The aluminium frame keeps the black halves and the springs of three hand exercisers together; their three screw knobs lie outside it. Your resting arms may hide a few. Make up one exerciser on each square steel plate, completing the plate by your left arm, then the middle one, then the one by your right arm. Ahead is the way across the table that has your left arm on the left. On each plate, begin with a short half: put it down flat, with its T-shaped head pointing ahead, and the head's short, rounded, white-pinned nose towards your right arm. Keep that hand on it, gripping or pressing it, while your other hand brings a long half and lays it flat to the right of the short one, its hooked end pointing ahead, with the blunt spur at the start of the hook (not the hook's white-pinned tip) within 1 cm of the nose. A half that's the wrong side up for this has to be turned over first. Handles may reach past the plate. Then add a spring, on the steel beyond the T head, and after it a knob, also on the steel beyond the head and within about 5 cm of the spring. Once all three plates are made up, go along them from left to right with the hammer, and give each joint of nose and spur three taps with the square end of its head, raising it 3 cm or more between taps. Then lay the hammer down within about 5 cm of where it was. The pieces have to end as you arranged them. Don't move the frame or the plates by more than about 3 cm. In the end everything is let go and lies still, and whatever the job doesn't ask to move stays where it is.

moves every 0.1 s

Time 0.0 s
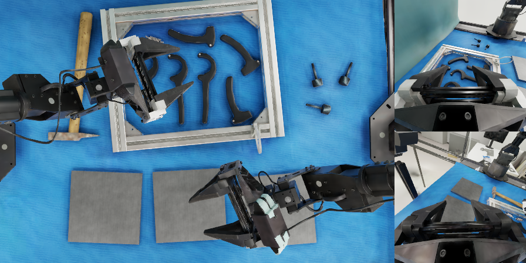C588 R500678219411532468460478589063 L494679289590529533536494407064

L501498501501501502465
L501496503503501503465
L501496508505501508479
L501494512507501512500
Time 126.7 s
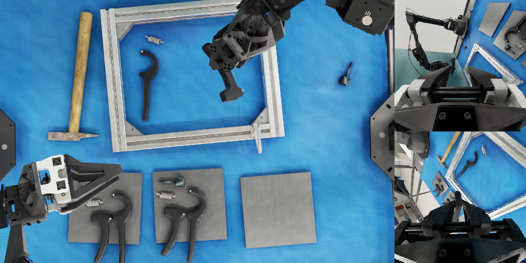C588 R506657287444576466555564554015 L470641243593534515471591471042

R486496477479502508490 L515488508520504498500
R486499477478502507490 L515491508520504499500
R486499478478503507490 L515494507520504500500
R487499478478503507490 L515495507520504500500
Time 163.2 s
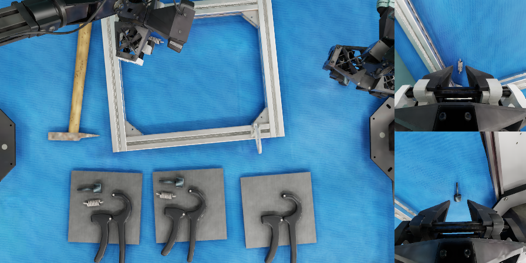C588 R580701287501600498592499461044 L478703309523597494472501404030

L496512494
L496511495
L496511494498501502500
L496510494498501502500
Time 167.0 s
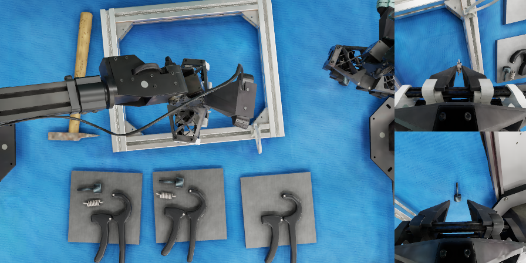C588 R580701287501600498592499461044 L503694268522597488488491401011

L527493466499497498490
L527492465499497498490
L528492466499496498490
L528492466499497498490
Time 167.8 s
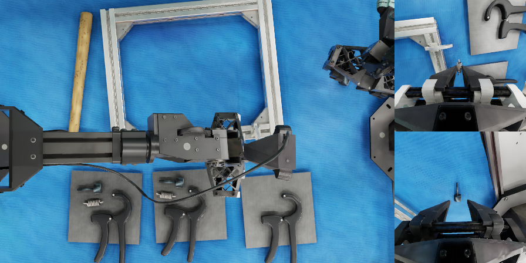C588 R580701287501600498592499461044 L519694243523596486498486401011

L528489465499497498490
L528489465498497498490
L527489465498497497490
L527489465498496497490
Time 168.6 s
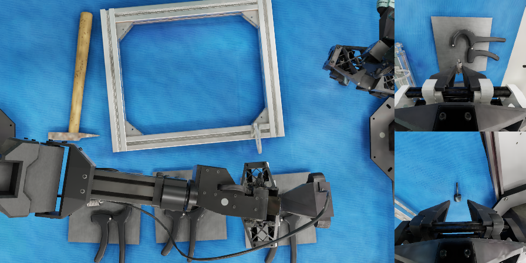C588 R580701287501600498592499461044 L533695222523596483506482402011

L511494491500498497490
L509494496500499497490
R499505500500500501500 L507497499
R499509501 L505497500
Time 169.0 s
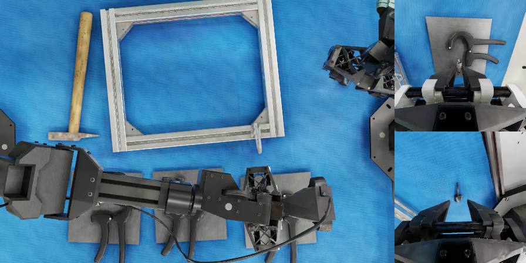C588 R580702287500600498592499461044 L534698220523596484507481402011

R500510501 L505496500500499498490
R500509501 L503496500
R499509500501501500500 L503496500
R499509501 L503495500
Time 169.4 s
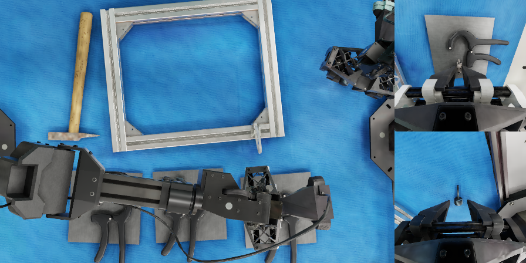C588 R580706287500600498592500460044 L534700220522596484508482402011

R499508500 L503496501500500498490
R499506500 L502496501
R500504499 L503493501
L503493501
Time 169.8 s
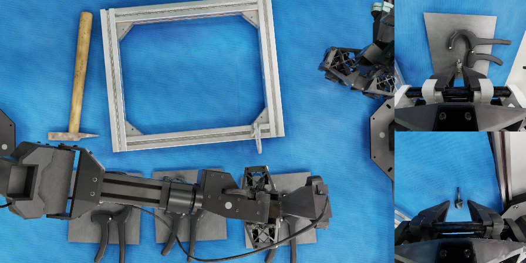C588 R580708287500600499592500460044 L534701220522596484508482402011

L504492501
L504492501
L503492501
L503492501
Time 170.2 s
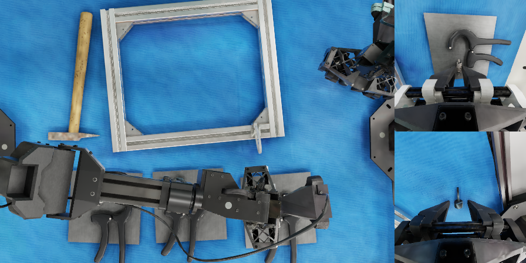C588 R580708287500600499591500460044 L534701220522596484508482402011

L503492500
L503492501
L503493501
L503493501
L502494499
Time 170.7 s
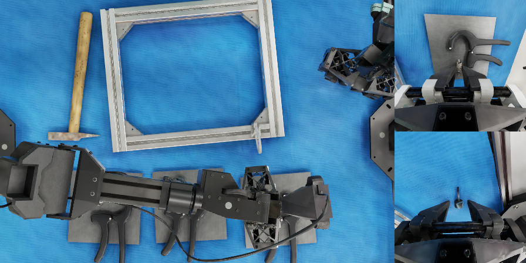C588 R580708287500600499592500460044 L534701220523596484508482402011

L502494499
L502494499
L502495500
L501497500
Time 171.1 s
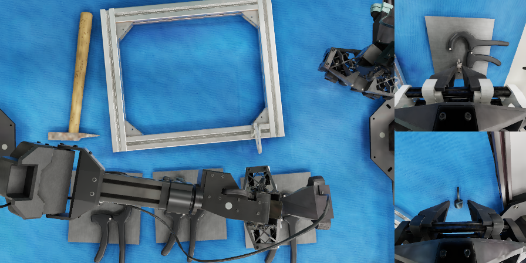C588 R580708287500600499592500460044 L534700220523596484508481402011

hold
hold
hold
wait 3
R500500500500500500460 L497510500500500502490
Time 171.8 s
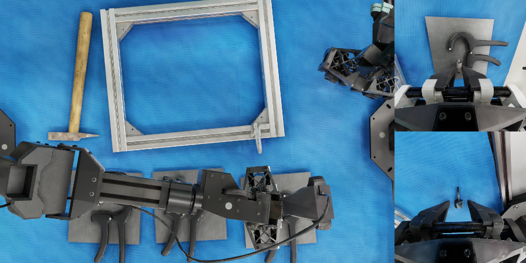C588 R580708287500600499592500460037 L535700220523596484508481402011

R500500500500500500460 L495520502501500503490
R500500500500500500471 L496520501
R500500500500500500484 L495520501
R500500500500500500484 L495520502501500503490
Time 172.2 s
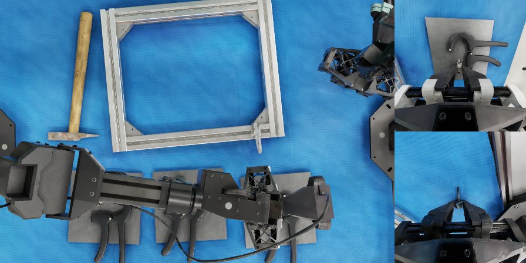C588 R580708287500600499592500460017 L535700220524596484508481402011

R500500500499500500484 L495519502501500503490
R498492502501500501490 L494518501501500503514
R495484505502499502490 L494519502501500504511
R494472505502498502490 L494518502501500504508
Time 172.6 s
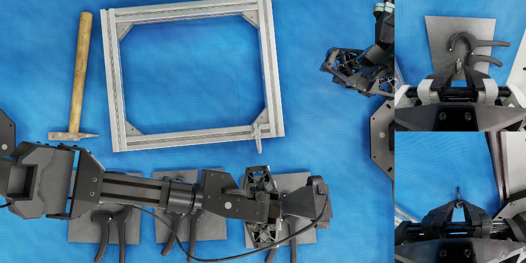C588 R580706287500600499591500460017 L535701220524596484508482402021

R493462505502498502490 L495515500
R489454503502492502490 L497500501500500501500
R486452499502486501490 L497489502500500500500
R479458494502480501490 L495480503500501500518
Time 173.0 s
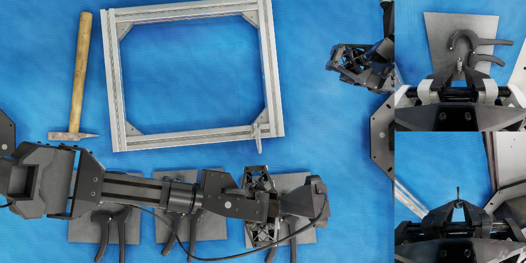C588 R578691286500600499595500469017 L533702220522596484508482402025

R474465492502478502490 L494472504500502500518
R472479489501477501490 L489472507502508499510
R471489488500477501490 L485476512503512499500
R472494487500478501490 L477484519504515500500
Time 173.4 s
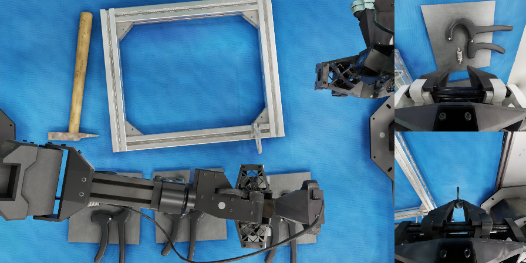C588 R570686280501600499600499496017 L528699222517597485496485401038

R473495488501479501490 L472488525505516501500
R479495492501484502490 L477488522504512500500
R479494491501485502490 L476488522503512500500
R477494491501484503490 L472490522503514500500
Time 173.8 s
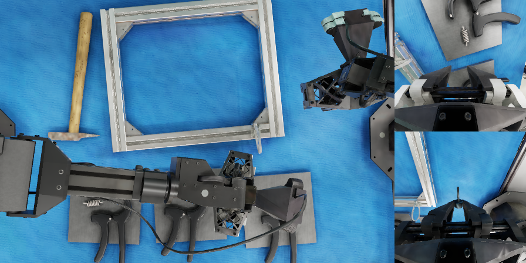C588 R564686276502600498599498516017 L517698228512598487478490403038

R478494491501485503490 L475491521503513500500
R479495489501485503490 L474491521502513500500
R477494488501484503490 L470493522502514501500
R479494488501485502490 L474493521502512501500
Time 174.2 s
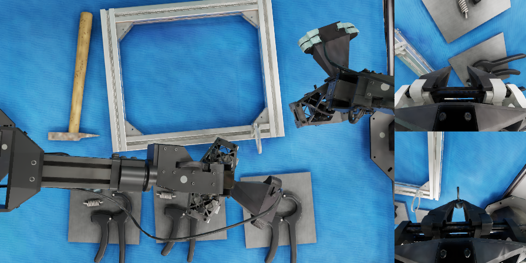C588 R559686271502600499594499534017 L507698235507599488460492409038

R479494488501484503490 L473493522502512502500
R479494487501483503490 L469495523503514502500
R480494488501485503490 L473495521502512502500
R480494486501484503490 L472495521501513502500
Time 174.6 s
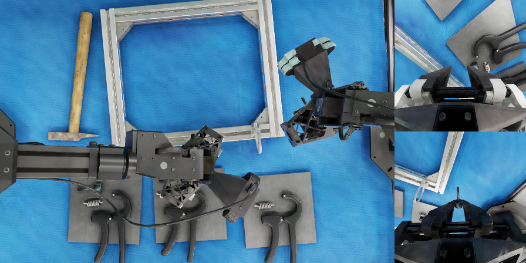C588 R555686266502600499586499551017 L496697241502600490444493417038

R479494485500483503490 L469496522501515502500
R480493486500485503490 L472497520502513502500
R481493485500485503490 L471497521501512502500
R481493483500483503490 L467498522501514503500
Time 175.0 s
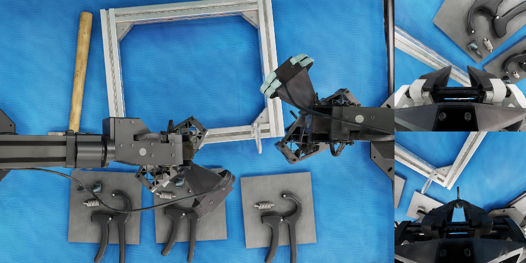C588 R551686260502600499575499566017 L485697248497600492430492429038

R482493484500485503490 L471498520501512503500
R482494483500485503490 L471498521501513503500
R482494482500484503490 L467499521500515504500
R483493483500485503490 L470499519500513504500
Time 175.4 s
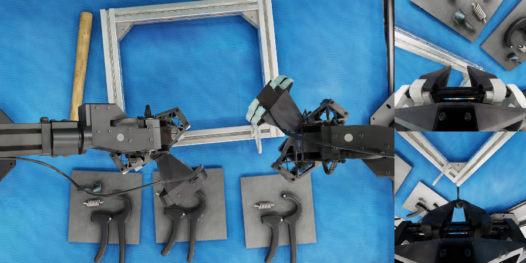C588 R547686254503600499561499579017 L475696255492599494418490444038

R483493482500484503490 L469499520500512504500
R483493480500483503490 L466500521500514505500
R484492482500485504490 L469501520500512504500
R485493481500485503490 L468501520499513505500
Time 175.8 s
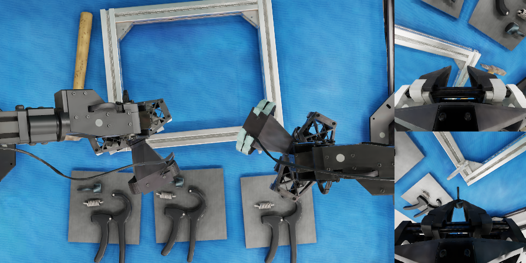C588 R545686248503600500546499589017 L464696261487599496410486459038

R485492480500483503490 L465501521499515505500
R486493482500485503490 L469501519499512505500
R486494480499485503490 L467501519499512506500
R486495478499483503490 L464502520498514506500
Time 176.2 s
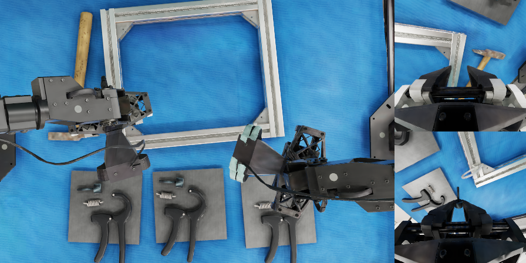C588 R542686241503600500528499596017 L454696268482598497404482477038

R486495480499485504490 L468501519498512505500
R489504479499484503490 L466502519498513506500
R489512479499483503490 L464502519498515507500
R490511482499486503490 L470503515498512506500
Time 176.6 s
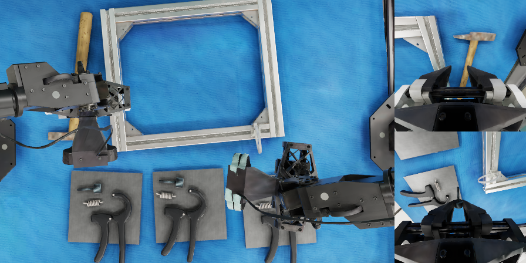C588 R541690235503600501509499600017 L444695275477597499403477495038

R491513485499487503490 L475504512498510506500
R492515489499489503490 L479505509498510506500
R493515490499490502490 L481505508498509506500
R495510492499493502490 L485505505498505505500
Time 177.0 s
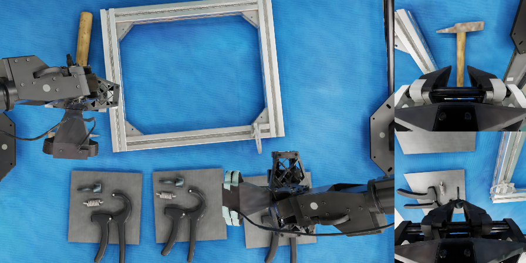C588 R540697231502600501497500600017 L438696278473596501404473508038

R496508495499495502490 L488508503498502504500
R496507496499497502490 L489511501498501505500
R496504497 L491510500498501504500
R497503498 L493508500499500503500
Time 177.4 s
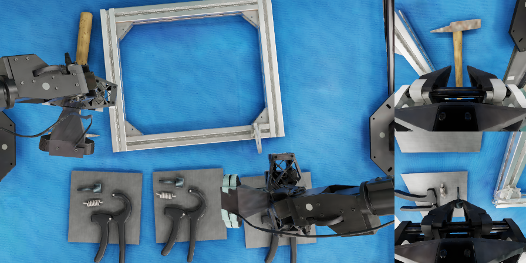C588 R540700230502600501494500600017 L437697279472596501404472510038

R498503498 L496507501499500502500
R498504498500499501490 L498506501500500501500
R498505498 L498506502500500500500
R498505499 L498505502500499500500
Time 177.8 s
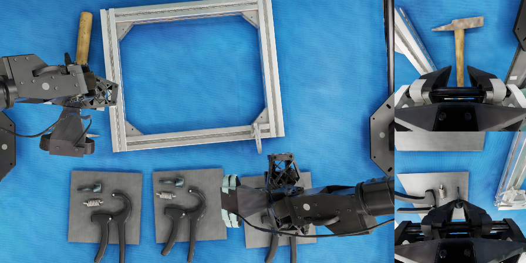C588 R540703230503600501493499600017 L438698280475597502404475511038

R498502499 L497505500
R497498499 L495504500
R497497499 L495504500
R496496498 L495504500
R497496499 L494504500
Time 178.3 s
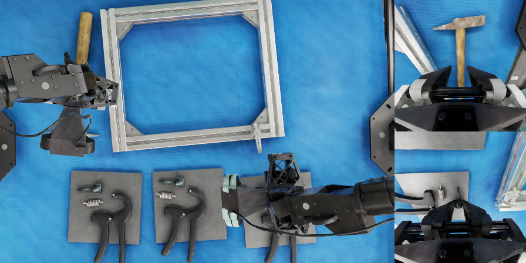C588 R540704230503600501493499600017 L438698280476597502404475510038

R497496499 L495504499
R497496499 L496503499
R497496499 L498502499
R497497499 L498501499
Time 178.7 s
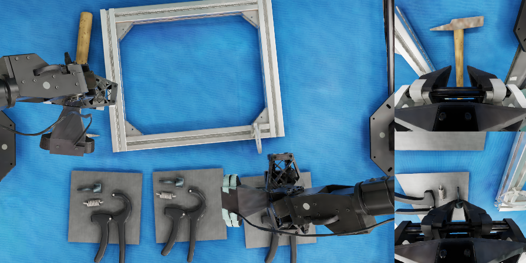C588 R540703230502600501493500600017 L437699280474596502404474510038

R497497499
R498498499
R498498499
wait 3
R503504501500500498490
R506509502501500497490
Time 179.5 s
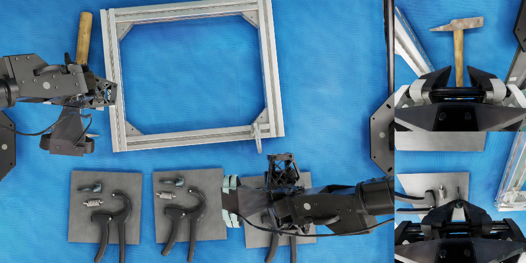C588 R540703230502600500493500600017 L437699280474596502404474510038

R506510502
R505509502
R505507502
R505506502
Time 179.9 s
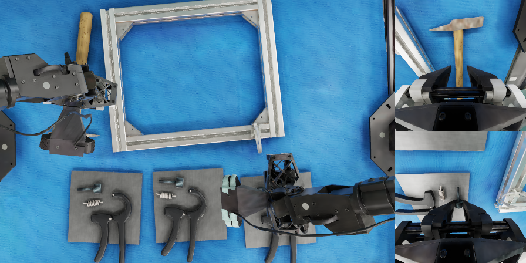C588 R540704230502600501493500600017 L437699280474596501404474510038

R505506502501500498521
R505506502501500498521
R505505501501500498517
R504503501
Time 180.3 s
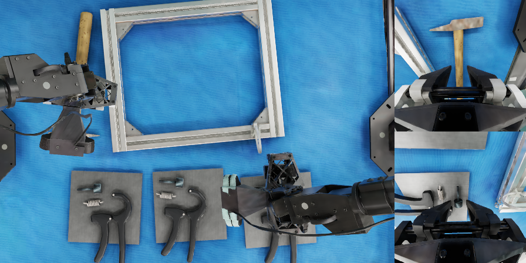C588 R540705230503600501492499600037 L437699280474596501404474510038

R503503501
R503502500
R503502500
R499494499500500501500
R496485498499500502500
R497472498
R498462497
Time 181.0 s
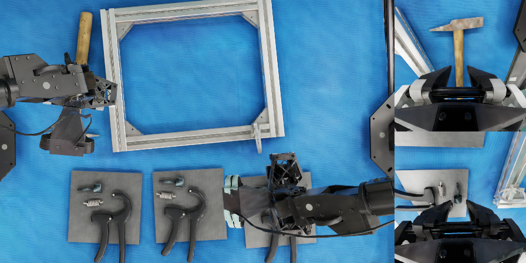C588 R541700231504600501492499600037 L437699280474596501404474510038

R507460495
R517462493500500501500
R515473494
R524484493
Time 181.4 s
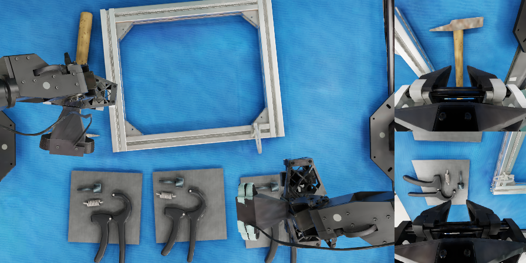C588 R546689228502600501492499600037 L437699280474596501404474510038

R532490492
R534492491
R536496490
R538499490
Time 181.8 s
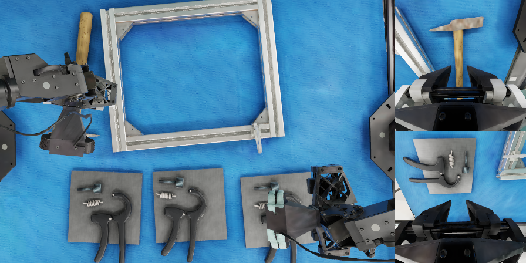C588 R556687226502600501492499600037 L437699280474596501404474510038

R538500490
R535501491
R529501493
R525501494
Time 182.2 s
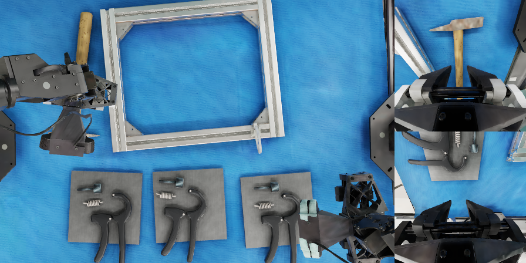C588 R569686222501600501492499600037 L437699280474596501404474510038

R518501496
R511501497 L499505501
R506500499 L499509501
R504500499 L497511501
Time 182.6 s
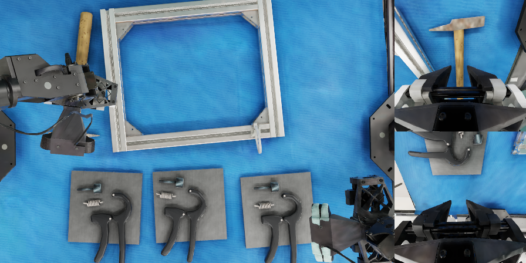C588 R573686221501600501491499600037 L437701280474596502404474510038

R504500499 L497510500
R504500499 L496510500
R504500499500501500500 L497509500
R504500499 L497509501
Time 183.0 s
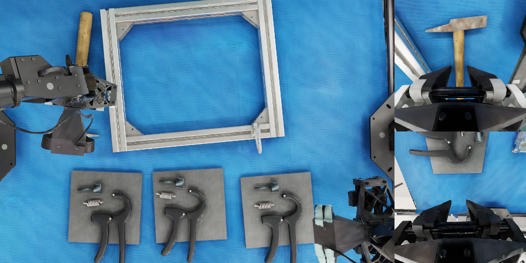C588 R574686220501600501492499600037 L436704280474597502404474510038

R503500500 L497507500
L498505500
L498503500
L499502500
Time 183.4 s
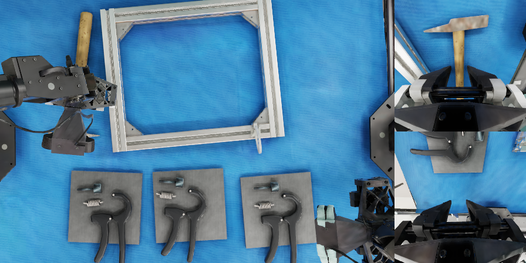C588 R574685220501600500492500600037 L436705280474597502404474510038

L498502500
L498502500
L498502500
hold
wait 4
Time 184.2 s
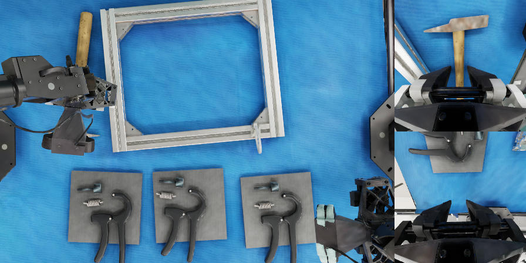C588 R575686220501600501492499600037 L436705280474597502404474510038

L499501500500500500462
L499501500500500500462
L499500500500500500476
L500500500500500500480
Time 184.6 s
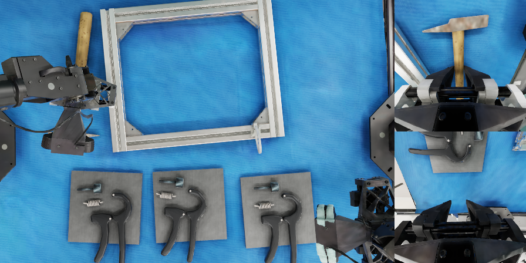C588 R575686220501600501492499600037 L435705280474596502404474510021

L501499500500500500480
L500500500500500500480
L504492500501501497490
L506485500502501494490
L509470500504501488490
L509460499506500484490
L508453497509498482490
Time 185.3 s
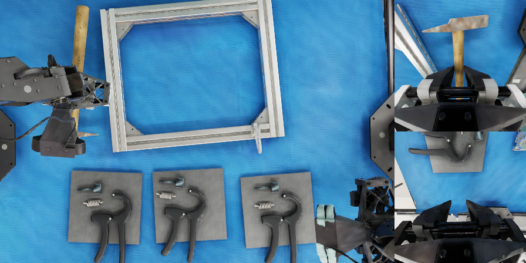C588 R575686220501600501492499600037 L436696280486599506401486507021

L505451494511495482490
L505450489511494482490
L505450487511494481490
L505455486510495481490
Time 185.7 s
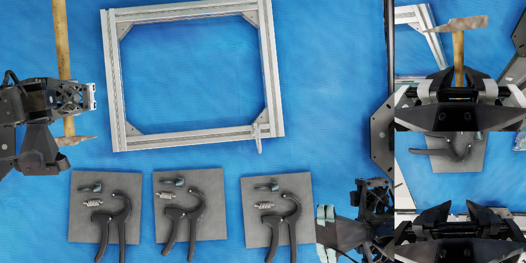C588 R575686220501600501492499600037 L437682277503598518400503498021

L505459485509495482490
L504472485507494488490
L504483484505495492490
L504493485505495496490
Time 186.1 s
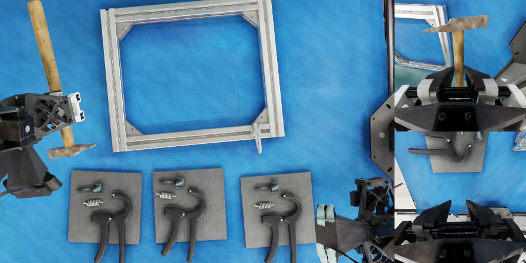C588 R575686220501600501492499600037 L437673271515595528403519488021

L504498485505495498490
L504498485505495498490
L504498484506496497490
L504497485506496496490
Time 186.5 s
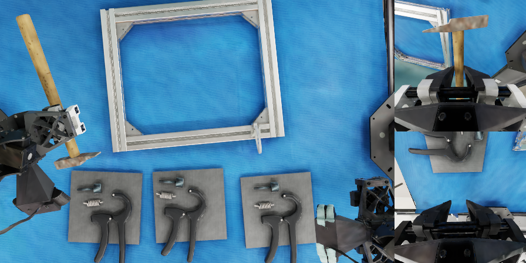C588 R575686220501600501492499600037 L437673266515593534405523481021

L504497485506496495490
L504497485507496495490
L504497485507497494490
L504497485507497493490
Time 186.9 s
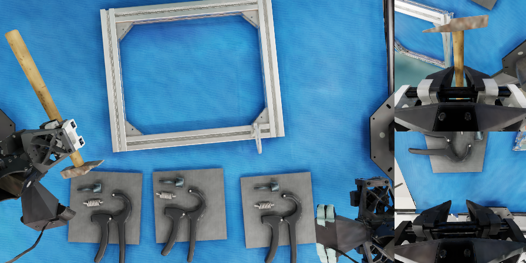C588 R575686220501600501492499600037 L438673261518589542408530475021

L504497485507497493490
L505497485507498492490
L505496485507498491490
L505496484507498490490
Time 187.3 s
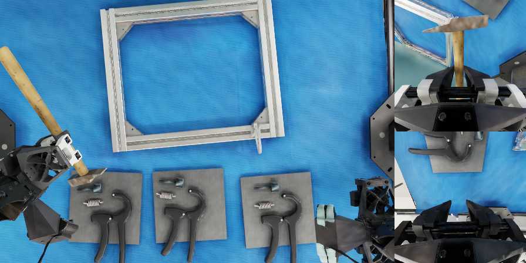C588 R575686220501600501492499600037 L438674256523584549413540472021

L504496484507498489490
L504496484507499489490
L504496484507500488490
L505496485507500487490
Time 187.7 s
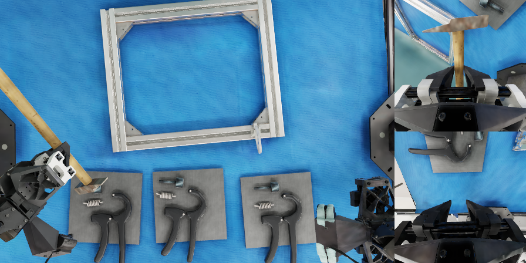C588 R575686220501600501492499600037 L438674251530578556419551471021

L505496485506500486490
L505495484506501486490
L504496484506501485490
L504495484505502484490
